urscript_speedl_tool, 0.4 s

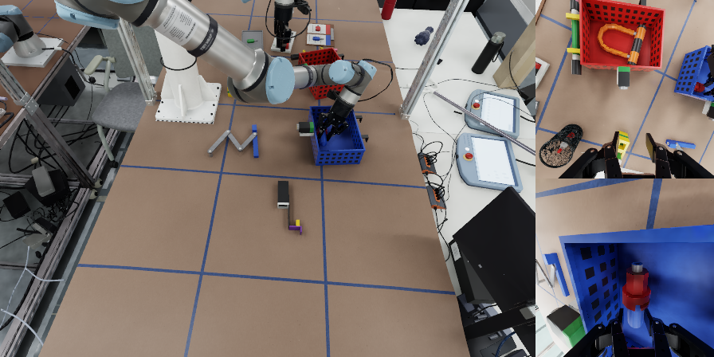R 245 979 906, -42 84 -34, 89 46 4, 40. L 66 787 1249, -3 98 -19, 31 -17 -94, 50. Camera 1014, 1 82 58, 100 -1 0

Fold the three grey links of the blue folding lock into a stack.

speedl(in_tool([-0.030, -0.069, -0.147, -0.05, 0.04, 0.02]), a=5) # right
rq_move(137) # right
speedl(in_tool([0.000, 0.000, 0.000, 0.00, 0.00, 0.00]), a=5) # left
rq_move(110) # left
